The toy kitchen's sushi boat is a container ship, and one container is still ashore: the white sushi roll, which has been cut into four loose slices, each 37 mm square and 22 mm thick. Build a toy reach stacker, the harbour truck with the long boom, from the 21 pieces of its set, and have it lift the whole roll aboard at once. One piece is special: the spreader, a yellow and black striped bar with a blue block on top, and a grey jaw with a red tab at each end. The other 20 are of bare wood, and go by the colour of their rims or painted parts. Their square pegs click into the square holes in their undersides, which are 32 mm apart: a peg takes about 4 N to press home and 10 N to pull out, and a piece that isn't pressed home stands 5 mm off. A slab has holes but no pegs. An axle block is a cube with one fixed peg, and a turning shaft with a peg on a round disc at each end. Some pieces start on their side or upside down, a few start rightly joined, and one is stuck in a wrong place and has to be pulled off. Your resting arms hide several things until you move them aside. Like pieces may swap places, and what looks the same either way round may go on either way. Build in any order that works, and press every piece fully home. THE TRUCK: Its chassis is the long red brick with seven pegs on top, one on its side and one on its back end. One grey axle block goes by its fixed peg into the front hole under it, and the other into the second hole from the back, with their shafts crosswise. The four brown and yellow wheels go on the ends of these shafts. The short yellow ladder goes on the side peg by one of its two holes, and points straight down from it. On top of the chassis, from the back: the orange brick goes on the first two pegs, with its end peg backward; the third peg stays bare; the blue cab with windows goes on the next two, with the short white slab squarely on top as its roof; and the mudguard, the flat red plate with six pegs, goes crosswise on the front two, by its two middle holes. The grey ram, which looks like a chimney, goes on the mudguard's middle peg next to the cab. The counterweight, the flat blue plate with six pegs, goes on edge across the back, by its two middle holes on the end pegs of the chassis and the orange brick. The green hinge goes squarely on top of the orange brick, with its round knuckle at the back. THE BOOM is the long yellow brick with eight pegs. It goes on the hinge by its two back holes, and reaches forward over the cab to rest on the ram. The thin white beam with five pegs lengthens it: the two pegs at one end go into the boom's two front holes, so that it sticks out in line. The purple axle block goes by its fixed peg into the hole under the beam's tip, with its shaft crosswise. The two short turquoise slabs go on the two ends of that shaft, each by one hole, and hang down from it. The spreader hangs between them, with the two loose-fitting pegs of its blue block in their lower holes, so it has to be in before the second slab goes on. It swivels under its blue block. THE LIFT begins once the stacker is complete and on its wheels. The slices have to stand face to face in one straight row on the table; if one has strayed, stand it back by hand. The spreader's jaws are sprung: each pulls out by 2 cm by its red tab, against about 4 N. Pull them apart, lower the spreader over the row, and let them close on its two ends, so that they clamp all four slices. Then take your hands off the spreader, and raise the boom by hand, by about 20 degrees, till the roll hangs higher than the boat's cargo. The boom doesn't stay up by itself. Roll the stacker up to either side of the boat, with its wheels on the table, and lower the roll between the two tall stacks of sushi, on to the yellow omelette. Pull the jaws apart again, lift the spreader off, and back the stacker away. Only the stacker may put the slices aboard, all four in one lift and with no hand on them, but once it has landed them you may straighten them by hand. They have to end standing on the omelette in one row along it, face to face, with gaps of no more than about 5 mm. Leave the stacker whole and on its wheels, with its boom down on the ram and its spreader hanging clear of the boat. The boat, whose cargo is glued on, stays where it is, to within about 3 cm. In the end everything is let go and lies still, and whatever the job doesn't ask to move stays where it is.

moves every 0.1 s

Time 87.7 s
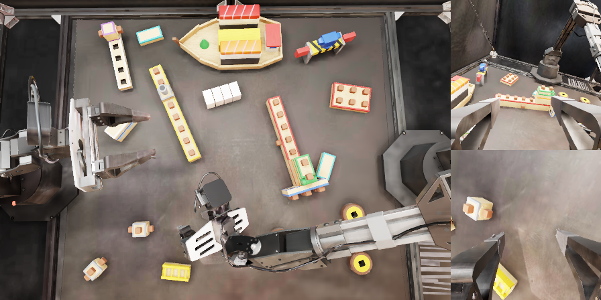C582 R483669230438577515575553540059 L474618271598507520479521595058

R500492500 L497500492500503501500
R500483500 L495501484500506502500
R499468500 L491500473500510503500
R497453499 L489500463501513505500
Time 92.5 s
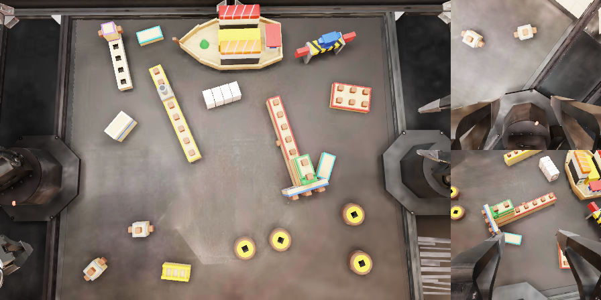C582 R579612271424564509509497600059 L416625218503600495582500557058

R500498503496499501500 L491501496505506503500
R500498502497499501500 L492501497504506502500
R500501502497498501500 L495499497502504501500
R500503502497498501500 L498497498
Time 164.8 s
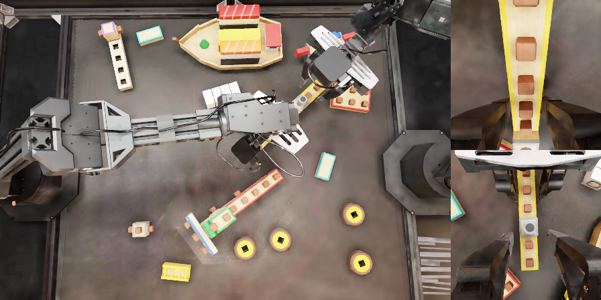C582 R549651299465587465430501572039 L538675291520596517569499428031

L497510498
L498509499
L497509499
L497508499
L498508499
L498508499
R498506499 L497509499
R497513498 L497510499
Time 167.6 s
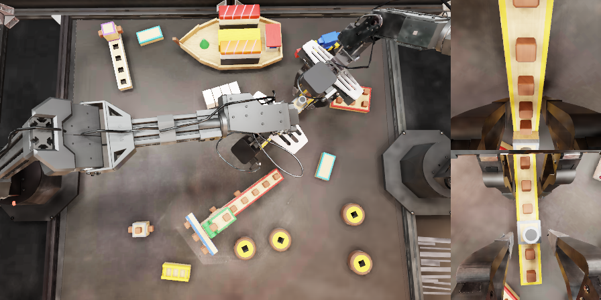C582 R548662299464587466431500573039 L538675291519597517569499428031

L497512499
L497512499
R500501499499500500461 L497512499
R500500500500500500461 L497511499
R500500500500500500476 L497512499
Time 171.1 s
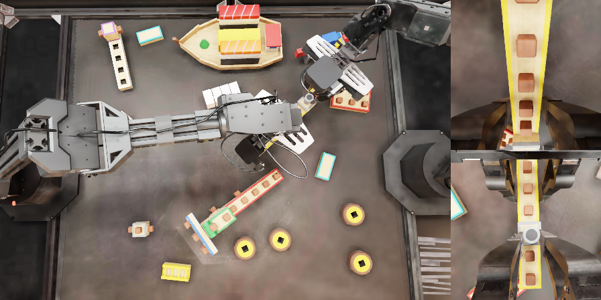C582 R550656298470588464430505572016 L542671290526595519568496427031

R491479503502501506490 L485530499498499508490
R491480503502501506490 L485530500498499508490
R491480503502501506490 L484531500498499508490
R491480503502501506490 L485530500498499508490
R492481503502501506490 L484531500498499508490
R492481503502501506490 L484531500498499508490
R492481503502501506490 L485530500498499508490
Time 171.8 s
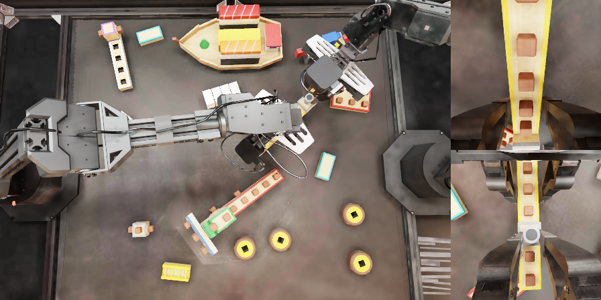C582 R550656298470588464430506571016 L542670290526595519568496427031

R492478503502501506490 L484532500498499509490
R492475503502501506490 L484533500498499509490
R491473503502501506490 L485533500498498508490
R491472503502501507490 L484534500498498509490
R491471503502501507490 L483534500498499509490
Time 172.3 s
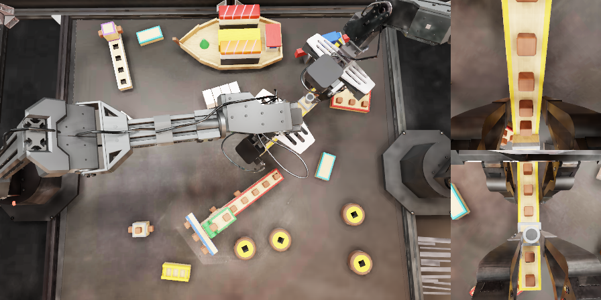C582 R550655298471588463430507571016 L542670290527594519568495427031

R491469503502502507490 L483535500498499509490
R491471504502502507490 L483537500498499509490
R491473504503502507490 L482538500498498510490
R490475504503501507490 L481539500498498510490
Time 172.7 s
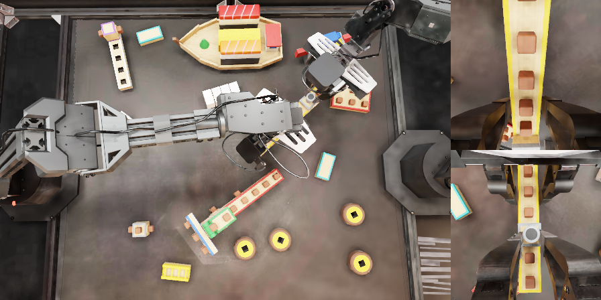C582 R550653297471588463430507571016 L543669291528594519568495426031

R491476504503501507490 L481539500498498510490
R491476504503501507490 L481539499498498511490
R492477504502502507490 L481539499497498511490
R491477504502502507490 L481539499497498510490
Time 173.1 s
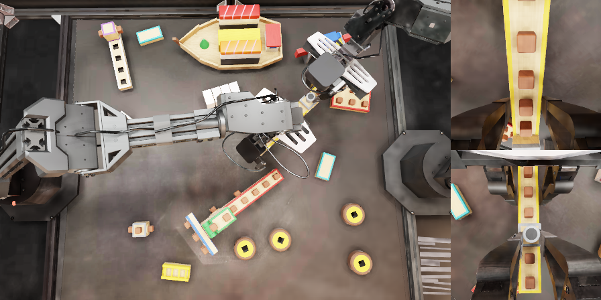C582 R550653297471588463430507571016 L543669291528594520568495427031

R491477504502502507490 L481540499497498510490
R491477504502502508490 L481538499497498510490
R491477504502502507490 L481536499497498510490
R492477504502502507490 L481534499497498510490
R491477504502502507490 L481531499498498510490
R491477505502502508490 L481530499498498510490
R492478504502502507490 L481529499497498510490
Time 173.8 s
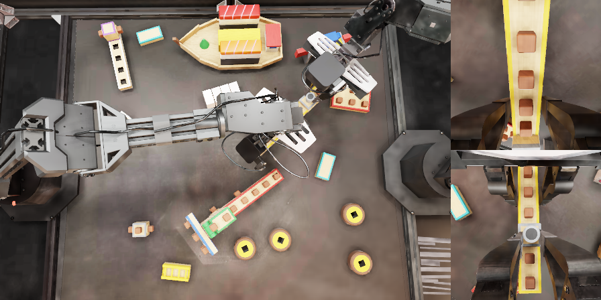C582 R550652297471588463430506571016 L542668291528594519568495427031

R492478505503502507490 L482531499497499510520
R492479505503502507490 L482532499498499510520
R493480505502502506490 L483532500498498509516
R496489504501501504490 L493513500499499504500
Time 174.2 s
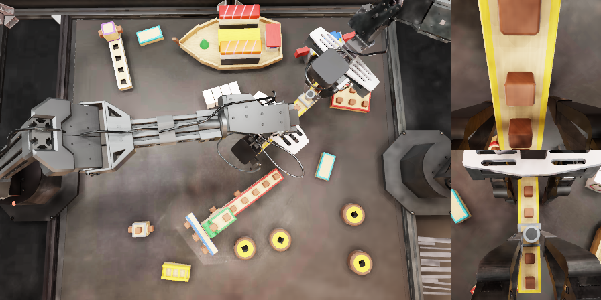C582 R548649297467587464430503571016 L538675290520596518569499427049

R497491504501501503490 L495509500
R497492505501502503490 L496508500
R497492505502502503490 L497507500
R497492505501502503490 L498507501
R497493504501501503490 L498507501
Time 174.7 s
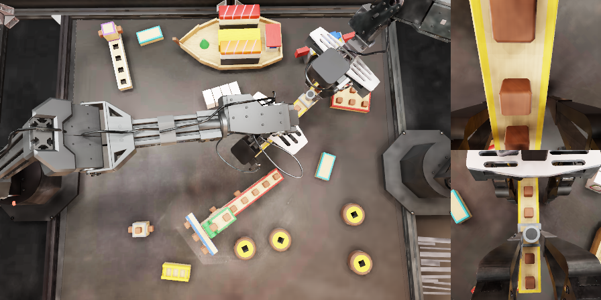C582 R548648297467587464430503571016 L538675290519597517569500427049

R497493505501501503490 L498506501
R497493505501501503490 L499505501
R497493505501502503490 L499505500
R497493505501502503490 L499505501
R497493505501502503490 L499505500
R497493505501502503490 L499504500
R497493505501502503490 L499504501
R497493505501502503490 L499505500
R497493505501502503490 L499505501
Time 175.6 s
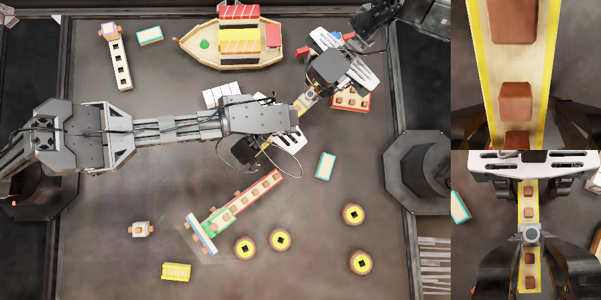C582 R548648297467587464430503572016 L538676290519597517569500427049

R498494503501501503490 L499504500
R499497503 L499505500
R500498503 L499505501
R500499502 L499505500
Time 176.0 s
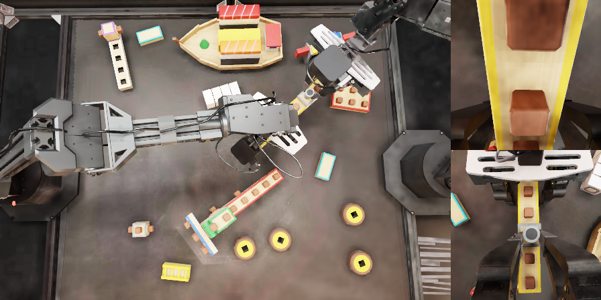C582 R547647298465587465431502572016 L538676290519597517569500427049

R500499502 L499504500
L499505500
R500499502 L499505500
L498505501
L499505500
L499505500
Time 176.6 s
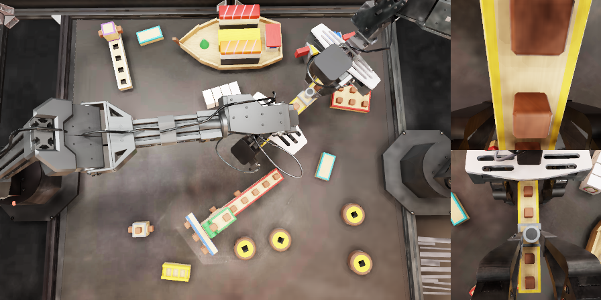C582 R547647298464587465431501572016 L538676290519597517569500427049

L499505500
L499505500
L499505501
L499505500
R501507499499499501490 L499504500
R501513500498499503490 L499505500
R502519499497499504490 L499505500
R503524498495499504490 L499505501
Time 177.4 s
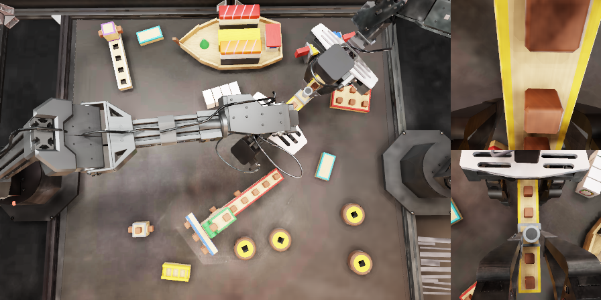C582 R547649299460584464429497571016 L538676290519597517569500427049

R504526496495499504490 L499504500
R504525496495499503490 L499505501
R504519496495500501490 L499505500
R504517496495500501490 L499505500
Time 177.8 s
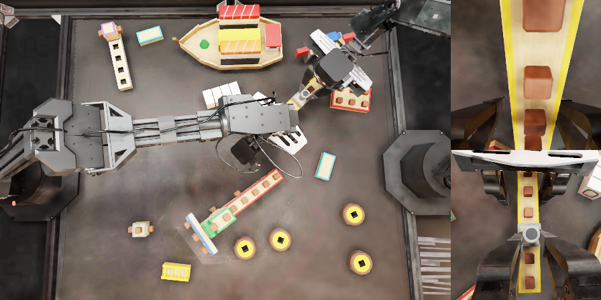C582 R547654299456581461428494570016 L538676290519597517569500427049

R503517496496500501490 L499504500
R504517495496500501490 L499505500
R504515495496500500490 L498505501
R504514495496500499490 L499504500
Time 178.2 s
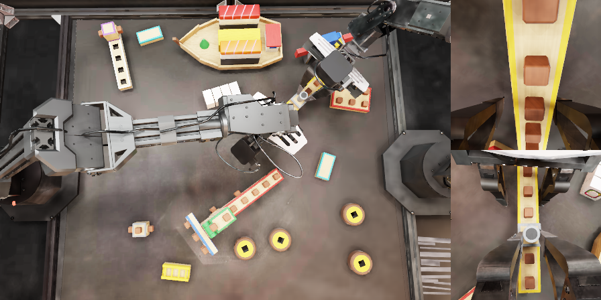C582 R547658300454579460428493569016 L538676290519597517569500427049

R504514495497500498490 L499505500
R504514494497500498490 L499505500
R504514494497500498490 L499504500
R504512494497500498490 L499505500
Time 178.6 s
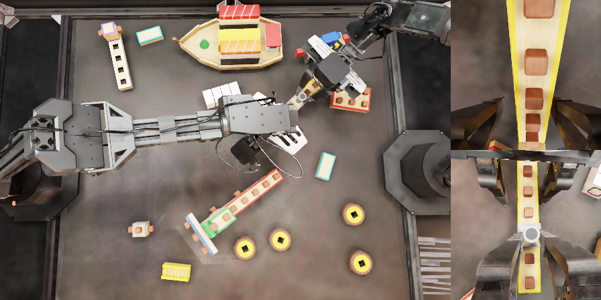C582 R547660300454579459428494569016 L538676290519597517569500427049

R504509495497500498490 L499505501
R504507495 L499505500
R504507495498500498490 L499504501
R504507494498500498490 L499505500
R504507494497500498490 L499505500
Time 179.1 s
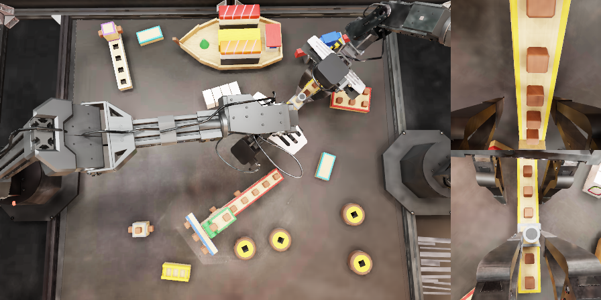C582 R547661300454579460429494570016 L538676290518597517569500427049

R504506494497500498490 L499505500
R504506494497499498490 L499504501
R505506494497499498490 L500502500
R504507495498500498490
